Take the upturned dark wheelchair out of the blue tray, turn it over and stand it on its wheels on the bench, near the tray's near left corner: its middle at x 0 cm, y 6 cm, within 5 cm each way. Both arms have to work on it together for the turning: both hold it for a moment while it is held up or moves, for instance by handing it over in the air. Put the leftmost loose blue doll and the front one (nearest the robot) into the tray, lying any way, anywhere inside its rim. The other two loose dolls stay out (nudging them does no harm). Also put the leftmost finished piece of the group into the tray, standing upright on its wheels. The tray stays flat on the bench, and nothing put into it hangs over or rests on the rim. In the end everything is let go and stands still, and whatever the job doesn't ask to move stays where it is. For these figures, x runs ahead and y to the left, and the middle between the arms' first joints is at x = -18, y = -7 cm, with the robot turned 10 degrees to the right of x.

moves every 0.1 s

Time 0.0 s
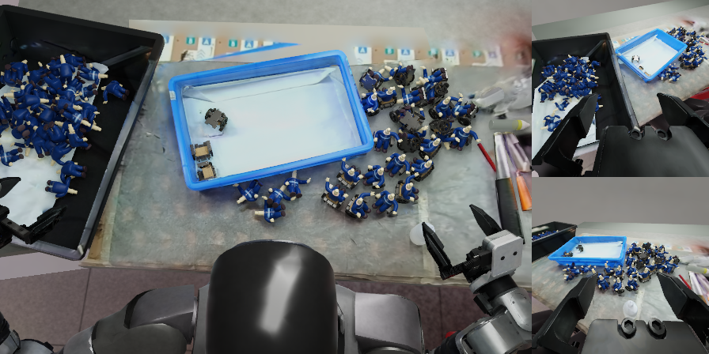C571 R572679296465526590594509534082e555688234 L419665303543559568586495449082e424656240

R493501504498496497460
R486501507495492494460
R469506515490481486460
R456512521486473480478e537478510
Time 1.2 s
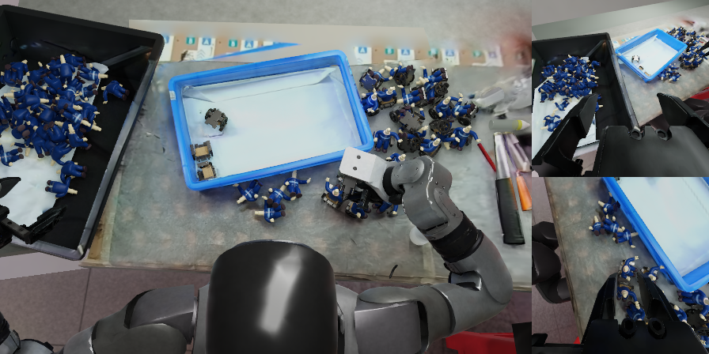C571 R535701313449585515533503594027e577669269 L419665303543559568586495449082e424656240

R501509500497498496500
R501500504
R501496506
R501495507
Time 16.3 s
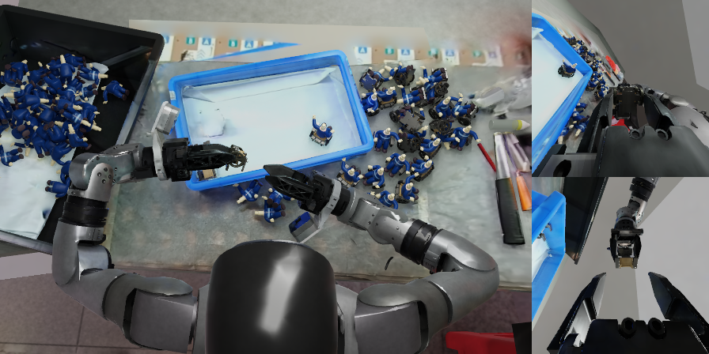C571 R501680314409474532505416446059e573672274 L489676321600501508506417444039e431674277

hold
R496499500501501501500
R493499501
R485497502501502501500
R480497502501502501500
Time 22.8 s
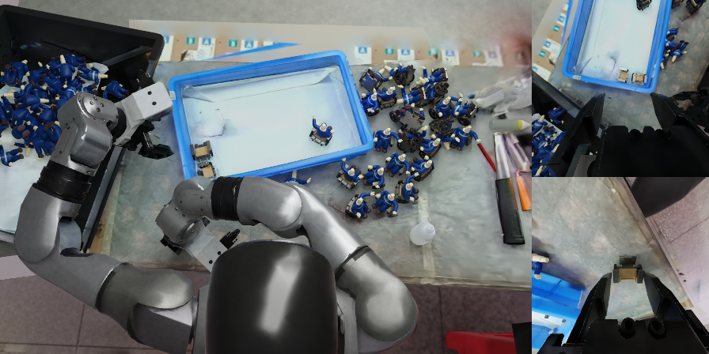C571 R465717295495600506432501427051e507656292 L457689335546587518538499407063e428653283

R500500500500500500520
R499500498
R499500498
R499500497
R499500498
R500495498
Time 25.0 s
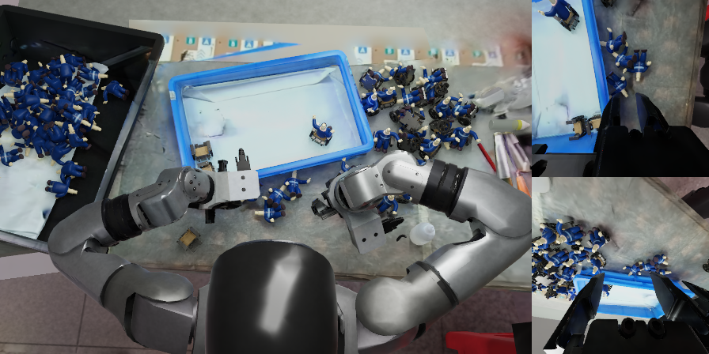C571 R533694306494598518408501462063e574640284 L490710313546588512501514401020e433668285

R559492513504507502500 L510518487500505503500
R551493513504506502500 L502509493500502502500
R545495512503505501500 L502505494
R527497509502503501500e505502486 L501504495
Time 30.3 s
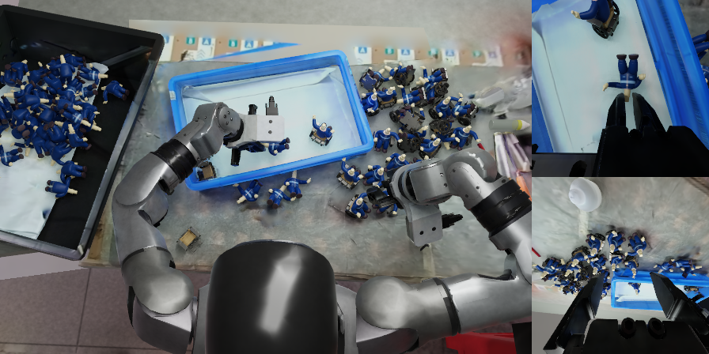C571 R553692310493597523404500471063e580638270 L500720343546588507490513401011e454669301

L498512506
L499504504
L501500503
L501498503
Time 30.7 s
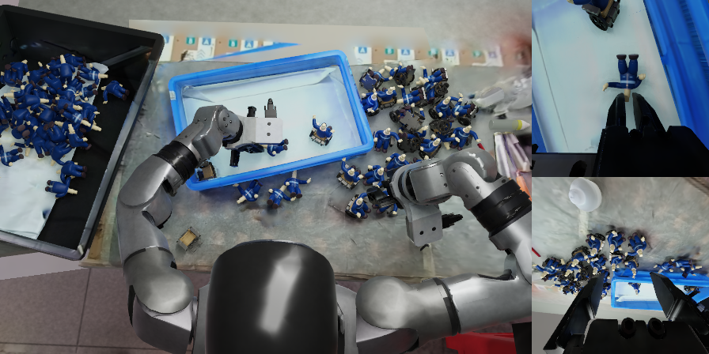C571 R553692310493597523404500471063e580638270 L500723343546588508490514401011e455670301

L501498502
L501498502
L501498502
L500498502
L500498502
L500498501
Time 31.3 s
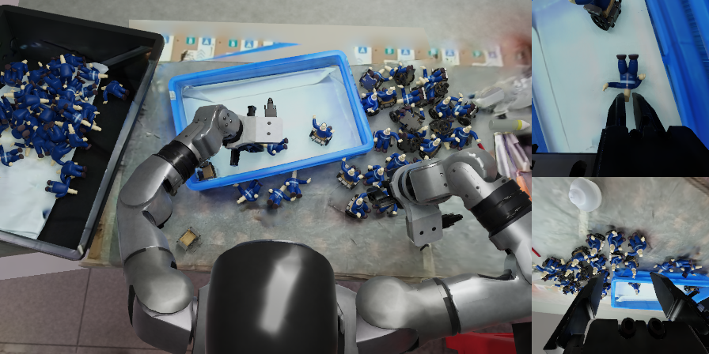C571 R553692310493597523404500471063e580638270 L500723344546588508490514401011e455670301

hold
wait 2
L501499500500500500514
L501499500500500500514
L500500500500500500511
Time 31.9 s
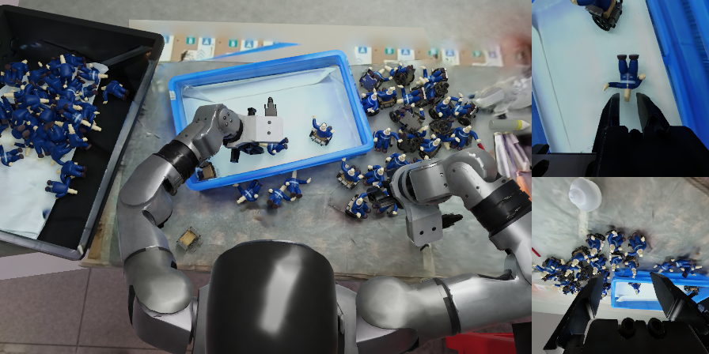C571 R553692310493597523404500471063e580638270 L500723344546588508490514402022e455670301

hold
hold
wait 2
L498496499
L496492499
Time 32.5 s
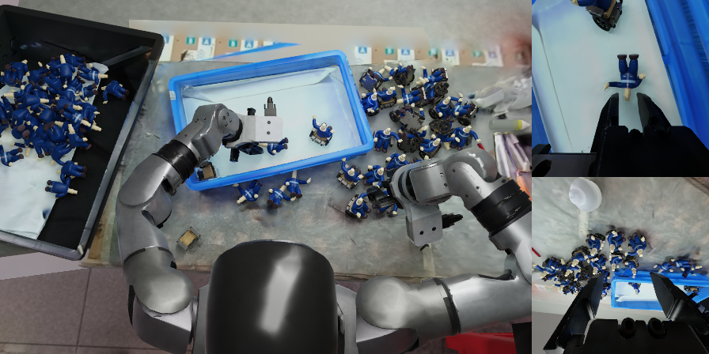C571 R553692310493597523404500471063e580638270 L499722344546588509490515402023e454669300

L494478497499500493496
L493466495499500485500
L492457484499495478500
L492455472499490474500
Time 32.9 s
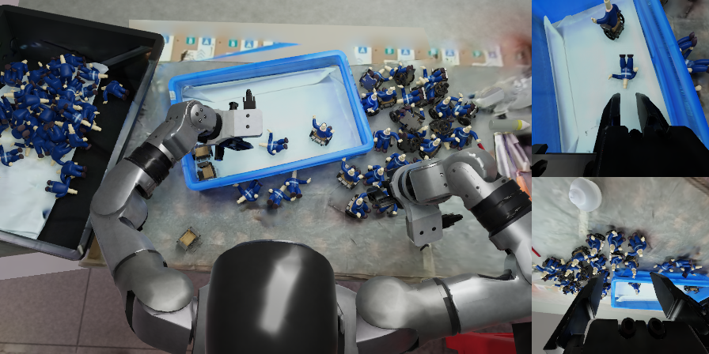C571 R553692310493597523404500471063e580638270 L493712341559580510498514401020e444667295

L489461458500482479500
L487467450501477485500
L486479443499475493500
L485487442498474496500e473485441
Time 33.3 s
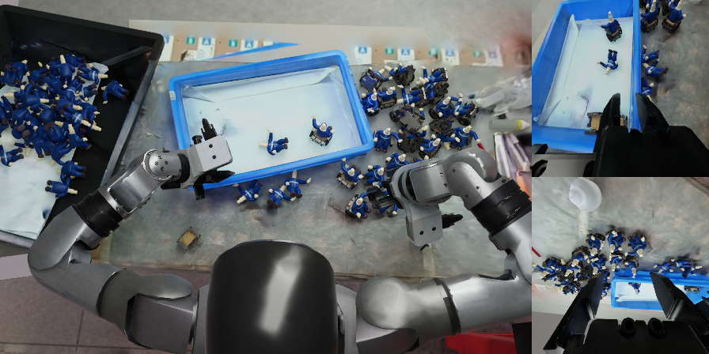C571 R553692310493597523404500471063e580638270 L484705324563572528530510405020e428664277

L490503449497474498500e485495451
L494514459497473500500
L502522481497476501500
L507530492495479501500
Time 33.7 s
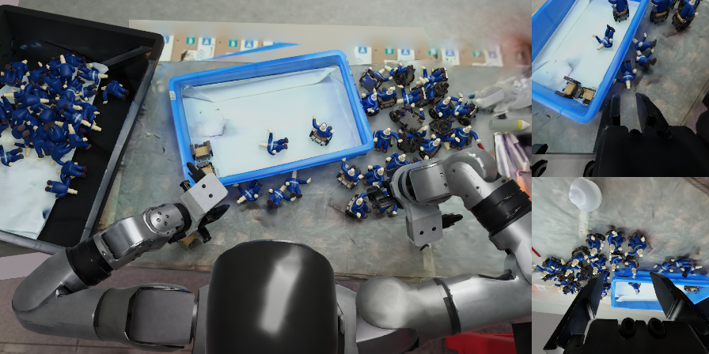C571 R553692310493597523404500471063e580638270 L482710312553573544558507419020e424667265

L506527497494488502500
L500522493494494503500
L496513494496497503500
L498508494497499501500
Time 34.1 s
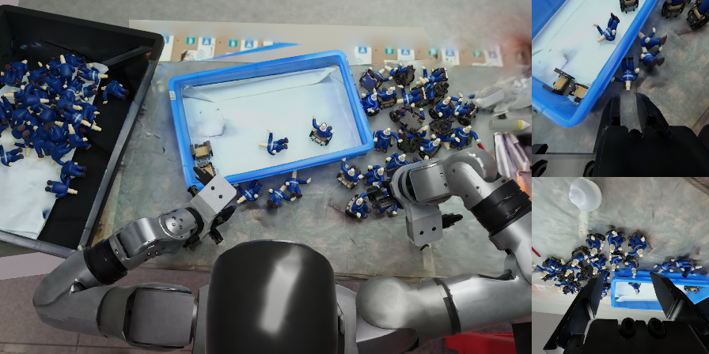C571 R553692310493597523404500471063e580638270 L484714312548574546564506424020e427673266

L498507494497499501500
L499506494497500501500
L499506494497500501500
L499504495
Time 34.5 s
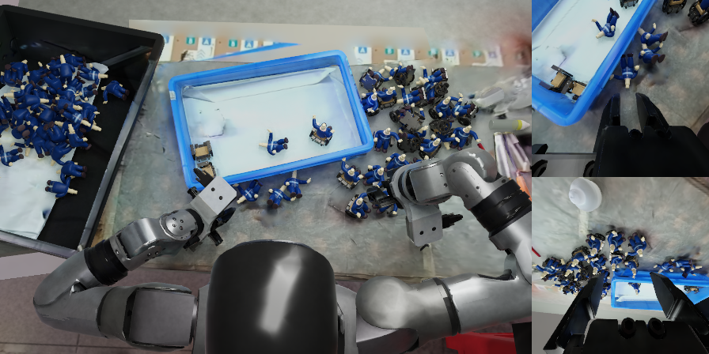C571 R553692310493597523404500471063e580638270 L483715311547576545565505424020e427673266

L500503497
L500501498
hold
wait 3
L502502502500497501500
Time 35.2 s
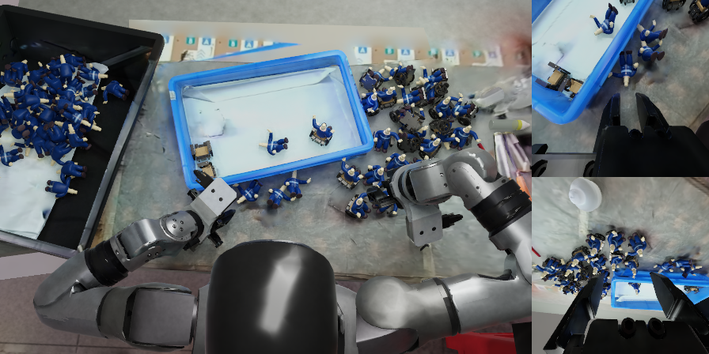C571 R553692310493597523404500471063e580638270 L483716311546576545565505424020e428674266

L504504504499494502500
L510510506499490504500
L510516508497486507500
L509518507497489506500
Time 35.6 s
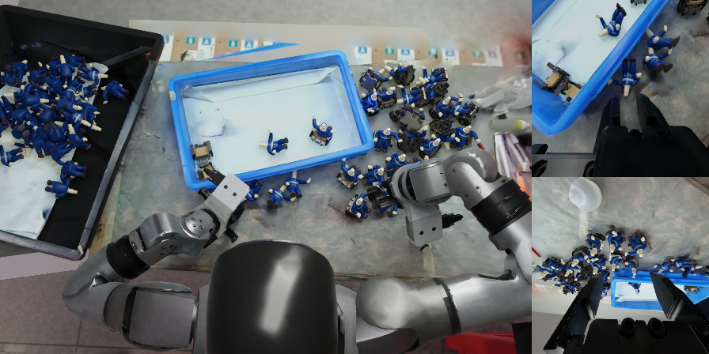C571 R553692310493597523404500471063e580638270 L487718314538578550574507433020e434682270

L505518506497493505500
L502514506499497504500
L503510506
L500506505
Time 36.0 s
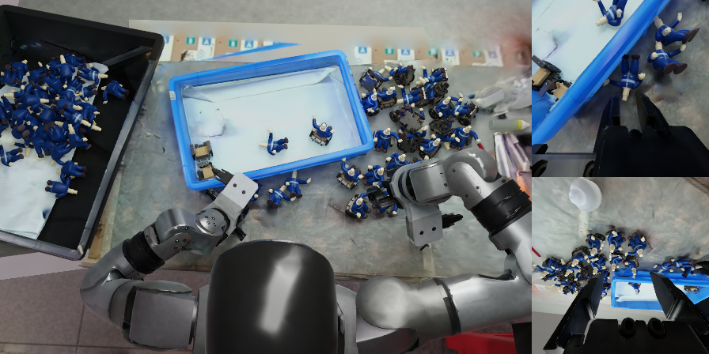C571 R553692310493597523404500471063e580638270 L488723315532580550576509436020e438686272

L501502503
L502499503
L502499503
L502499502501500499479
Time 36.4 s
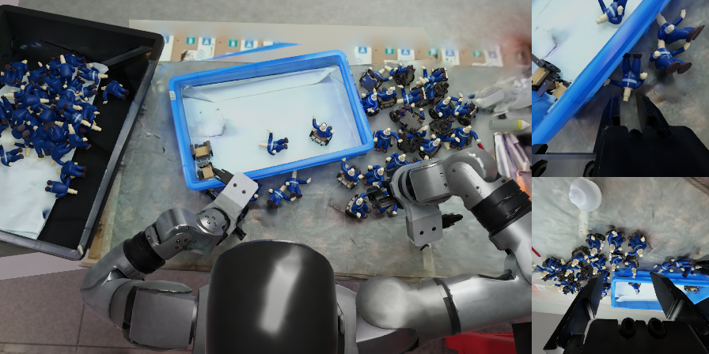C571 R553692310493597523404500471063e580638270 L488724315532580550577509436015e439686272

L502499502501500499479
L502499502501500499491
L501499501500501500491
L501499500500500500491
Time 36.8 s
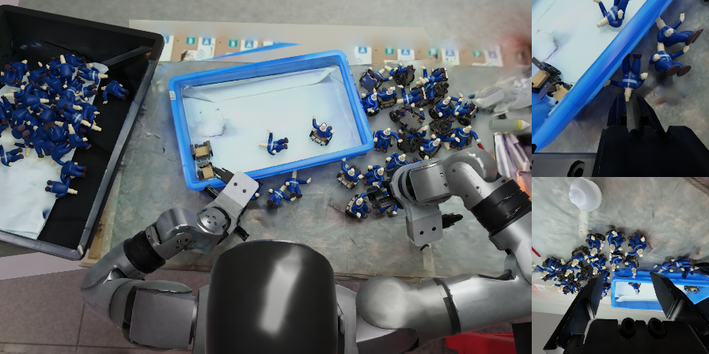C571 R553692310493597523404500471063e580638270 L488723316533580551576509436009e439686272

L500500500
hold
hold
hold
L500500497
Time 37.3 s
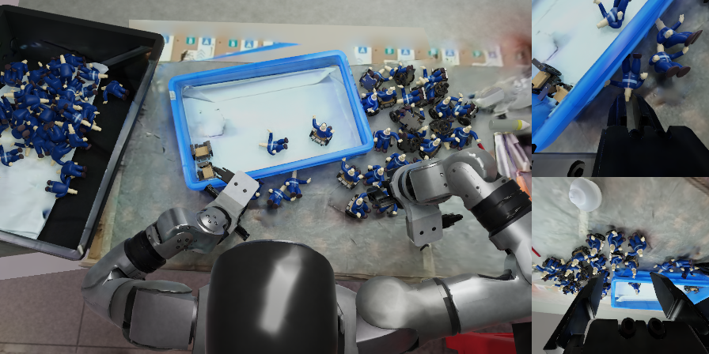C571 R553692310493597523404500471063e580638270 L489723316533580551576509436009e439686272

L500500495
L502498489
L504495485
L505489484
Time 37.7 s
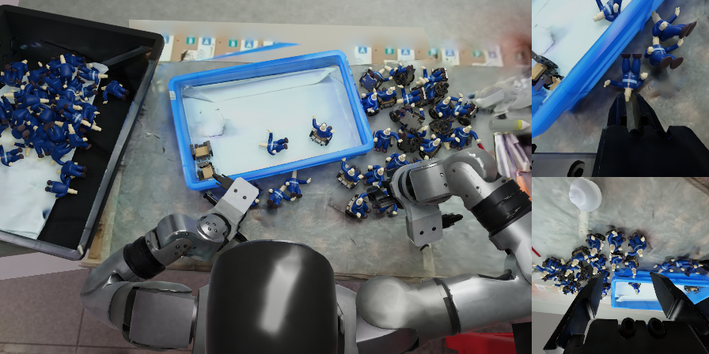C571 R553692310493597523404500471063e580638270 L488723312532580551577510437009e438686270

L506483484500502499491
L506471489496511494491
L506461494491520490491
L503456512489527490491
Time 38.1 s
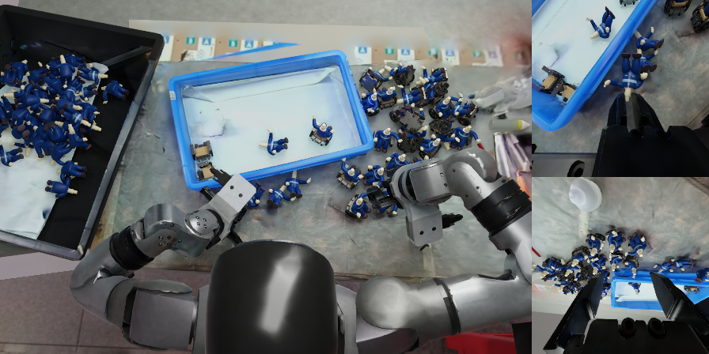C571 R553692310493597523404500471063e580638270 L490712311543580541567502425009e435680275

L503457523488531490491
L497474541492527495491
L490490556499520501491
L489511562505517504491
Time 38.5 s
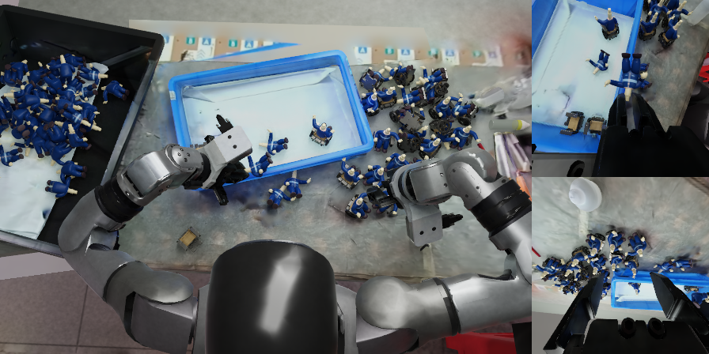C571 R553692310493597523404500471063e580638270 L492703325559579518539492408009e436669288

L489523563508516505491
L489535557510515506491
L489539553511515506492
L489536538510511505492
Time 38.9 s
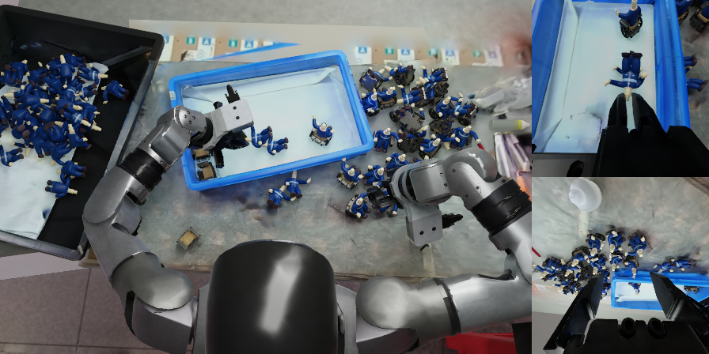C571 R553692310493597523404500471063e580638270 L491715344560579515521502402009e444669296

L489531526508508504492
L492519514506504502492
L495512509504501502492
L496503506
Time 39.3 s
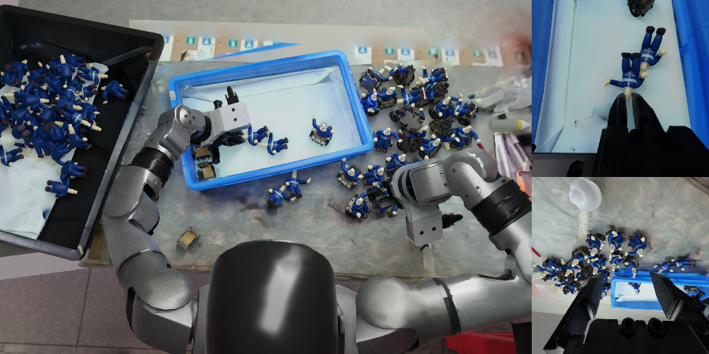C571 R553692310493597523404500471063e580638270 L490723348559579515517507402009e450672297

L499501504
L499498504
L500497504
L500497504
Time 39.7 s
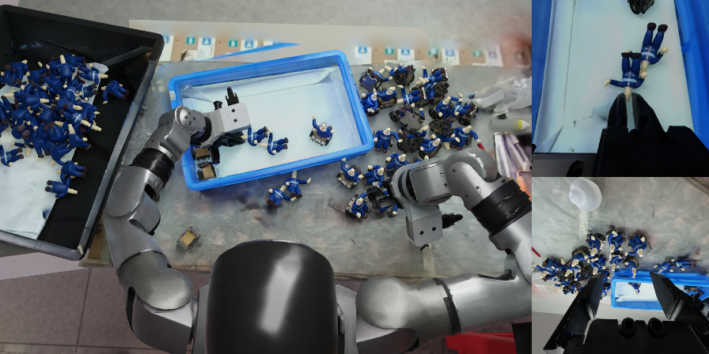C571 R553692310493597523404500471063e580638270 L489723348559579516516507402009e450672297

L500497504
L500497503
L500497503
L500498502
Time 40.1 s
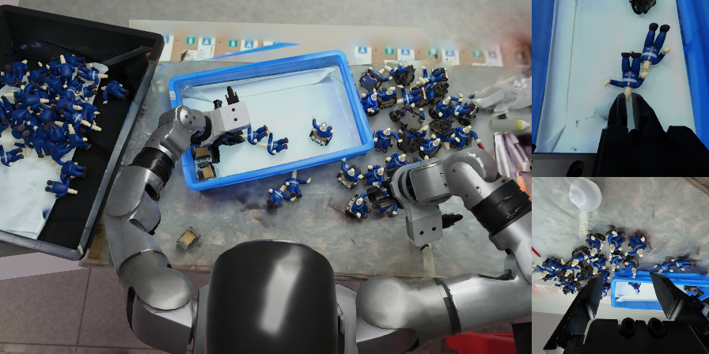C571 R553692310493597523404500471063e580638270 L489723349558580517517508402009e450672298

hold
hold
hold
hold
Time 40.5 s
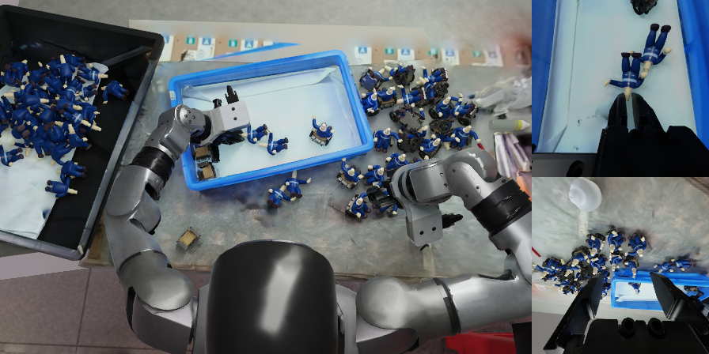C571 R553692310493597523404500471063e580638270 L489723349558580517517509402009e450672298

L501500500499501499516
L500500500499501500516
L500500500500500500512
hold
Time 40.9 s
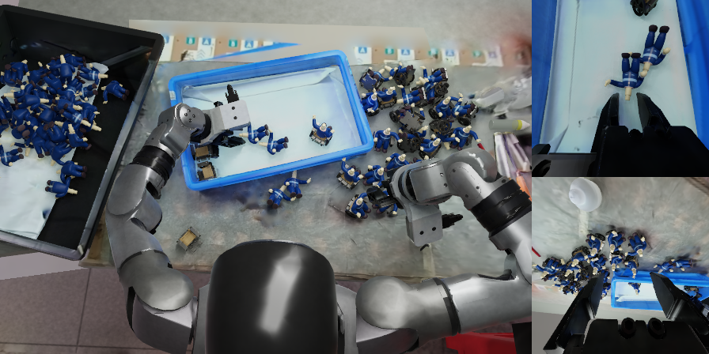C571 R553692310493597523404500471063e580638270 L490722349559579516516509402023e451671298

hold
L498501499
L498501499
L497497499
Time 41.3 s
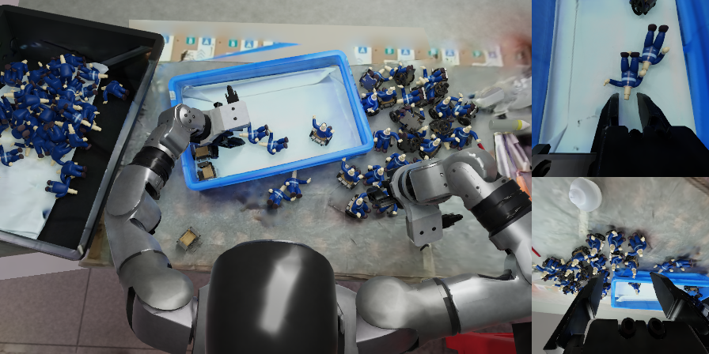C571 R553692310493597523404500471063e580638270 L489722349558580516516508402023e450671298

L496493498
L491480496500500500540
L490468494499500499540
L490455486499501498540
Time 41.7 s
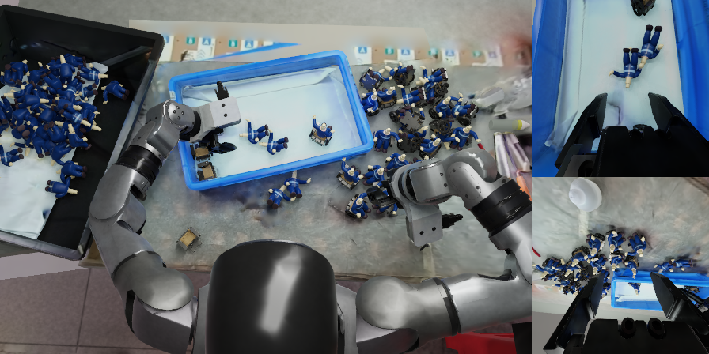C571 R553692310493597523404500471063e580638270 L484716348556581517517509402063e444668295

L491447479500501497524
L487447469500501497512
L485451461499502497500
L487463463499502497500
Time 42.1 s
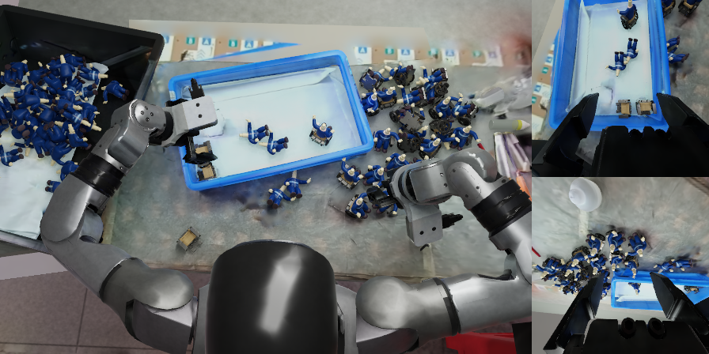C571 R553692310493597523404500471063e580638270 L475699338556581518518509402080e432659288

L491471469500502497500
L498482482500502497500
L501489491
L502495498
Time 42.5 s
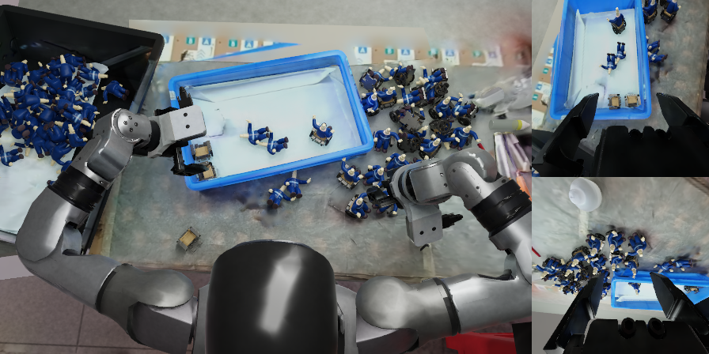C571 R553692310493597523404500471063e580638270 L473693332558580516516509402080e428655282

L500497499e500504499
hold
L499498501
L499497502
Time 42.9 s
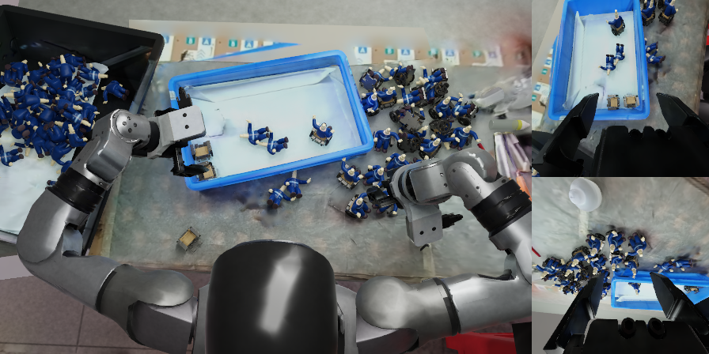C571 R553692310493597523404500471063e580638270 L474693332559579516516508402080e428656282

hold
hold
hold
hold
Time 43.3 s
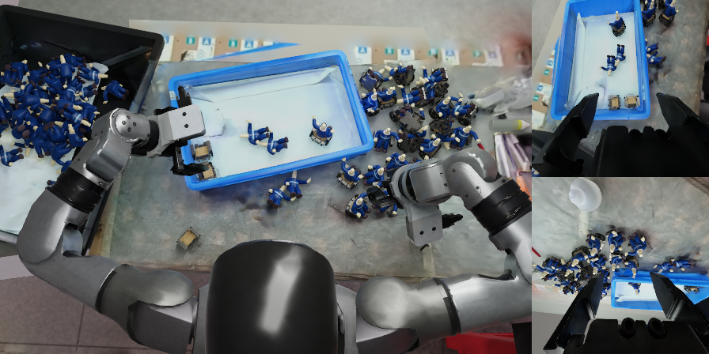C571 R553692310493597523404500471063e580638270 L474692332559579517516508402080e428656282

hold
hold
hold
hold
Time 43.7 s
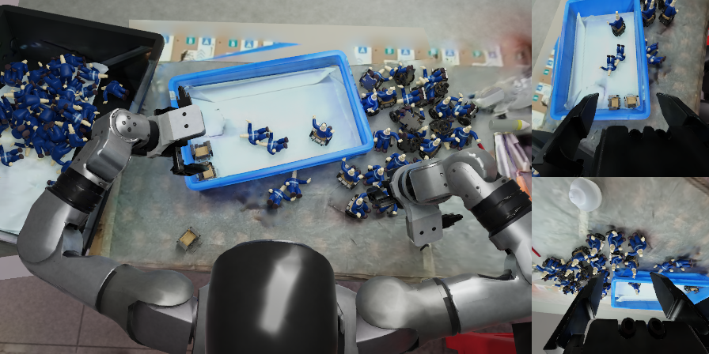C571 R553692310493597523404500471063e580638270 L474692332559579516516508402080e428656282

hold
hold
hold
hold
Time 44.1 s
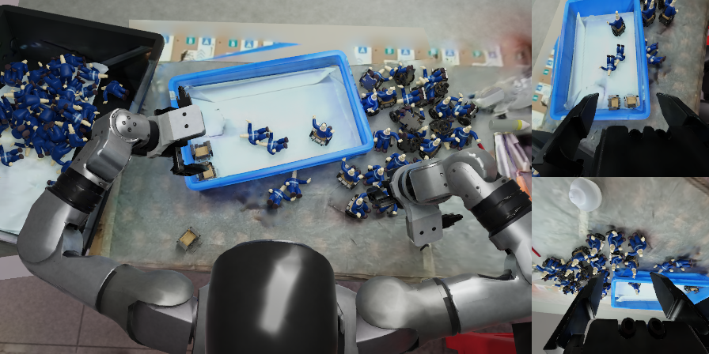C571 R553692310493597523404500471063e580638270 L474693332559579516516508402080e428656282

hold
hold
hold
hold
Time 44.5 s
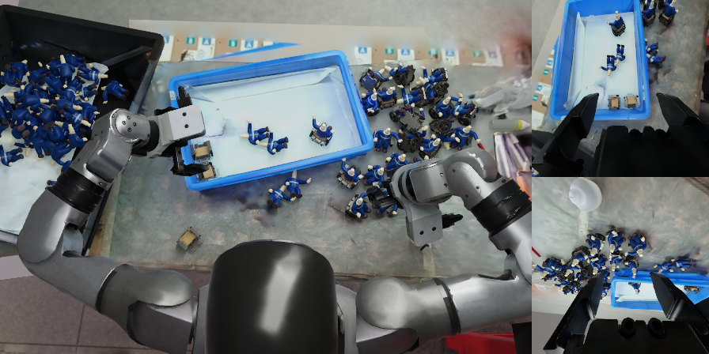C571 R553692310493597523404500471063e580638270 L474693332559579516516508402080e428656282

done
